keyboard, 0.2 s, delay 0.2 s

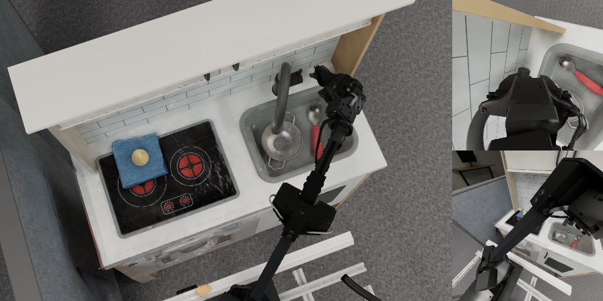R 199 1159 484, -27 83 50, 48 56 -67, 37. Camera 1325, 0 96 28, 100 0 0

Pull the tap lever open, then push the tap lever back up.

> a7 f6 w12 i1 e5 j1 z9
